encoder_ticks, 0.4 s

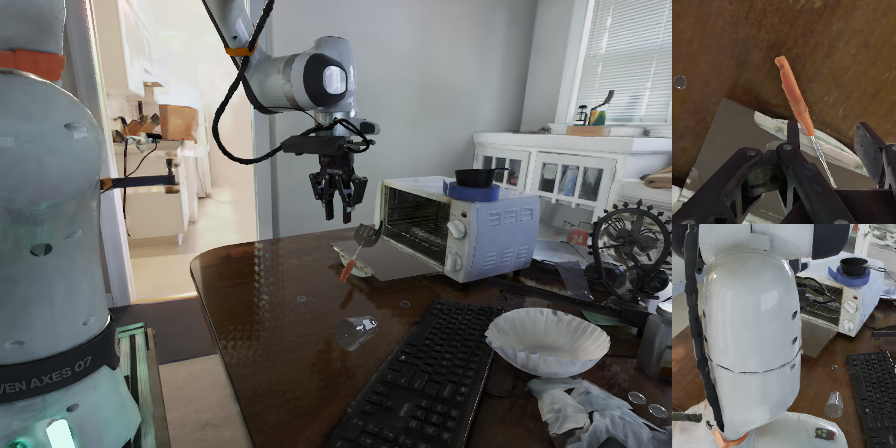R joints 18 1 6 -134 -3 139 4, 474 211 162, 5 0 -100, -37 93 -2, 45. Camera 90 -432 354, 49 83 -27, 86 -50 1
2251,2063,2122,519,2019,3634,2095,45

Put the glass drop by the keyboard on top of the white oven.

2253,2015,2128,398,2049,3696,2100,44
